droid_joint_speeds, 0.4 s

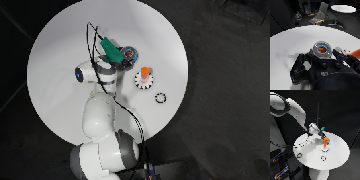R joints 7 55 -11 -82 -69 143 -61, 789 -130 88, 40 -67 -62, -87 -50 -1, 88. Camera 323 -88 1294, 21 -4 -98, -20 -98 -1

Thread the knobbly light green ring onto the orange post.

[-0.01, 0.00, 0.01, 0.00, -0.01, 0.00, 0.00, 0.00]
